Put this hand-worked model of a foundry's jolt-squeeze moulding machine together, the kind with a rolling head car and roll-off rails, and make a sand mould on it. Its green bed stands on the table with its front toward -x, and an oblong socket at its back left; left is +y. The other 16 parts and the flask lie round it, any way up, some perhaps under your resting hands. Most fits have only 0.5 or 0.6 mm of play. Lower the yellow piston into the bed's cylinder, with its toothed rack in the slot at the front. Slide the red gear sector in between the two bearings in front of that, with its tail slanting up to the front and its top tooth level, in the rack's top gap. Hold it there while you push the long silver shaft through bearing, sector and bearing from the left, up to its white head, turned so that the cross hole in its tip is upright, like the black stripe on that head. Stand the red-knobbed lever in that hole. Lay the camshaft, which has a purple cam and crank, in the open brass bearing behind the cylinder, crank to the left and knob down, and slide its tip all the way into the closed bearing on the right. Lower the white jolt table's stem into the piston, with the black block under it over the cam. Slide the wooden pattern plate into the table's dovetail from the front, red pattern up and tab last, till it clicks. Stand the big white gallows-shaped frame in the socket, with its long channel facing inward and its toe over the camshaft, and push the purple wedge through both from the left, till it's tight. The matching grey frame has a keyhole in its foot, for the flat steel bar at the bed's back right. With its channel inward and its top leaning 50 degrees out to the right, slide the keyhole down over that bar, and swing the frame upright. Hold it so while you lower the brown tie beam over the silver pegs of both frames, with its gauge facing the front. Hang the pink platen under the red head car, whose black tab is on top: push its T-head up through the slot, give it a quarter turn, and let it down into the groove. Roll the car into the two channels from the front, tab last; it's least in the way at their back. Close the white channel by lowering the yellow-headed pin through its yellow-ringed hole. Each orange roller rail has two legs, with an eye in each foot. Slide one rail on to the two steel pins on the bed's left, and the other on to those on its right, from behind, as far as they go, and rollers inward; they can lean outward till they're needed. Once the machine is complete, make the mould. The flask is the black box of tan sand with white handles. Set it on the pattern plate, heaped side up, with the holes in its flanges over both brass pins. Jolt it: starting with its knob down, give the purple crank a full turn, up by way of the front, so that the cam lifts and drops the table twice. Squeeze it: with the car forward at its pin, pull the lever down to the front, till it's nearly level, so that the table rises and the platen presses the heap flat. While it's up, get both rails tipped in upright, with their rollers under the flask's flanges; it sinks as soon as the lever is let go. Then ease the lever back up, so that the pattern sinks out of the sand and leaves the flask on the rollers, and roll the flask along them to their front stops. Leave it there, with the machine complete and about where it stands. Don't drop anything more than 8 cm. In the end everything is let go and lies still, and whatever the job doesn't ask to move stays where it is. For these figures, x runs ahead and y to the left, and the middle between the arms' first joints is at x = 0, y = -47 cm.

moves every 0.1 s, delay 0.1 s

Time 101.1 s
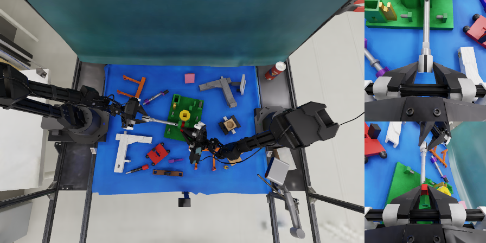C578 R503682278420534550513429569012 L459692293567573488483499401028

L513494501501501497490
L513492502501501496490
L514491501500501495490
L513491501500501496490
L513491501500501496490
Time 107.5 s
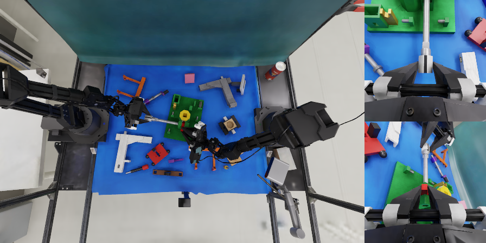C578 R503683279421534550513429569012 L463690293564576489482501402028

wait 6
L501501499
L502501499
L502501498
L502501499
L502501499
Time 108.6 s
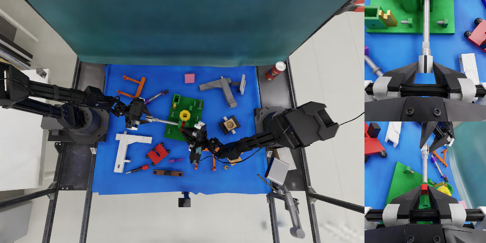C578 R503683279421534550513429569012 L464690293564576489482501402028

L502501500
L502500499
L502501499
L504500500
L504500499
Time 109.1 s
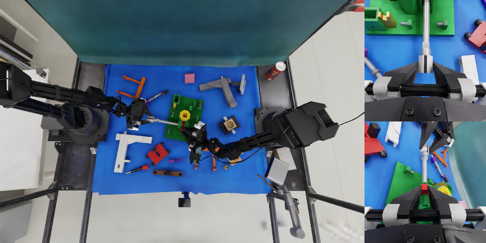C578 R503683279421534550514429569012 L465691292564576489482501402028

L504500499
L505500499
L504500499
L502500499
hold
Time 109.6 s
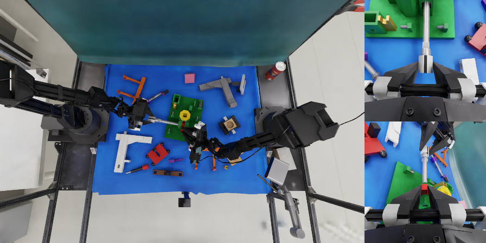C578 R503683279421534550514429569012 L467691292564576489482501402028

hold
hold
hold
L501501501
L502501500
L502500500
